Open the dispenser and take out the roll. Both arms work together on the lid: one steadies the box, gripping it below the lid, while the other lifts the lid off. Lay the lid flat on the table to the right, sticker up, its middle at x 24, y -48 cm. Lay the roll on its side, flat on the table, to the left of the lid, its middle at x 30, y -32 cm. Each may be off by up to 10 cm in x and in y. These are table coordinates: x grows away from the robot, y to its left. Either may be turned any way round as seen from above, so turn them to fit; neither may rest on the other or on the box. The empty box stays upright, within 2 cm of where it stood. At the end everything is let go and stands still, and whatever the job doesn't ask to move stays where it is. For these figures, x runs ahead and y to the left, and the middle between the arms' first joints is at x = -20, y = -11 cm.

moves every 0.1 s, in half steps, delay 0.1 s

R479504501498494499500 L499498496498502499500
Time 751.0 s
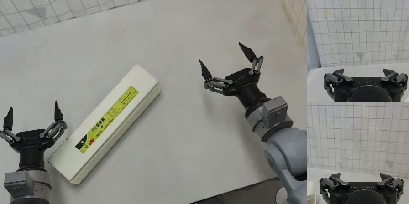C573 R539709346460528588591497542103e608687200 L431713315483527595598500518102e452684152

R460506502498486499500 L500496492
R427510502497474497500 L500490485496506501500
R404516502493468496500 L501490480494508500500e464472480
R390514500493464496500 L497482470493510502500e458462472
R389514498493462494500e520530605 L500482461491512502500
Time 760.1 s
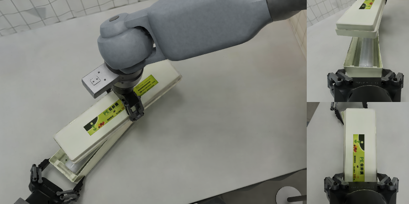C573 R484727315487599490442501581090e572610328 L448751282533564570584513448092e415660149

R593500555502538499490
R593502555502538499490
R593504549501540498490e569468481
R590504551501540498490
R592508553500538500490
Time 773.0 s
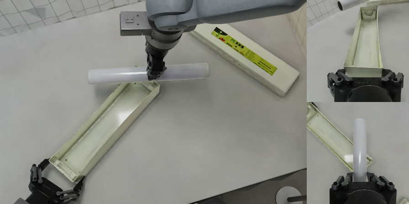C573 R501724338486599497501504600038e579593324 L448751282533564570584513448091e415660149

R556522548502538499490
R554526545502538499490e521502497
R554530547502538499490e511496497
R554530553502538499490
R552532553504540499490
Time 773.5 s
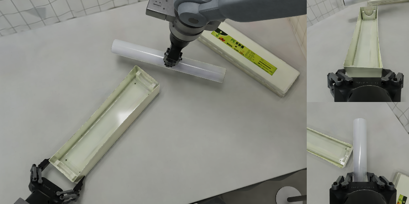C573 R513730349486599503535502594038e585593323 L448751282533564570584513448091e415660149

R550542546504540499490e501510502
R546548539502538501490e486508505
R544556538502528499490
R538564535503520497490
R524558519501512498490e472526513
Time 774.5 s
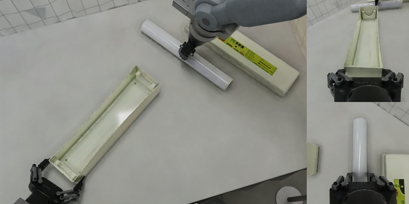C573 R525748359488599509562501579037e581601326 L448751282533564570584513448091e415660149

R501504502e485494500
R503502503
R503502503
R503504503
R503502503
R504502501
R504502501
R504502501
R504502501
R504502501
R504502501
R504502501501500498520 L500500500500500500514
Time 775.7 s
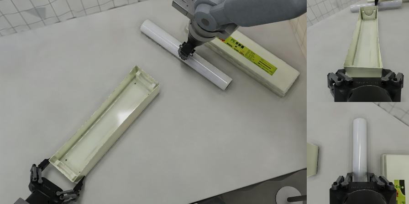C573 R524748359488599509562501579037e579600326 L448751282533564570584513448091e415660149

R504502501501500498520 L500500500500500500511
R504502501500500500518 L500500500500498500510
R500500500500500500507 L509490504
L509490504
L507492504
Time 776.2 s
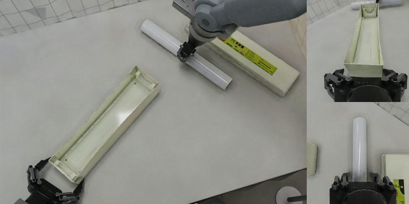C573 R525749359488599509562500579056e579600326 L447752281532565569585513449101e416660149

L505494503
R498482499 L495488486
R498466499 L485480469
R498432501499500502540 L477468455
R498408499499500502540e507422473 L474454450
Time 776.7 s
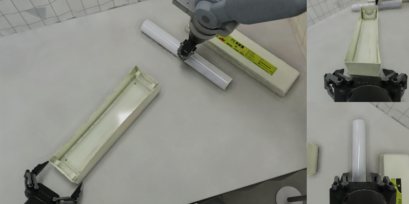C573 R525743359489599508562500579066e580596325 L445748276532564570585513449101e417655145

R496416501501500502535e494424474 L478454457
R498442499502498499516 L485456469
R502476494499498498505 L494474484
R499490496 L499490496
hold
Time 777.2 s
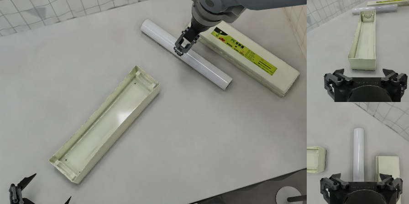C573 R525730359489599508562500579101e580585321 L441740269532564570585513449101e419644139

hold
hold
hold
hold
hold
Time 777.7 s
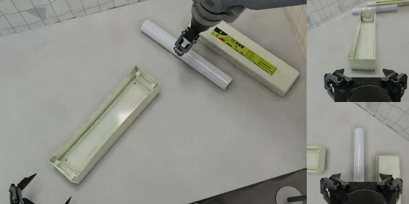C573 R525730359489599509562500579101e580585321 L441740269532564570585513449101e419644139

hold
hold
hold
hold
hold
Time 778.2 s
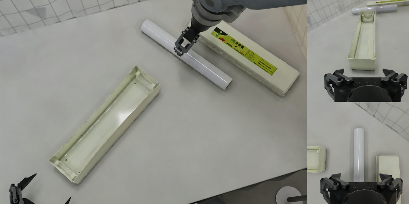C573 R525730359489599509562500579101e580585321 L441740269532564570585513449101e419644139

hold
hold
hold
hold
hold
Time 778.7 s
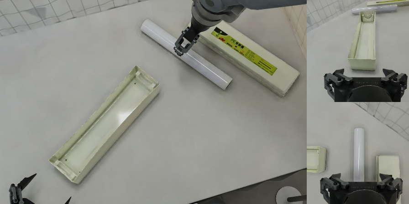C573 R525730359489599509562500579101e580585321 L441740269532564570585513449101e419644139

done
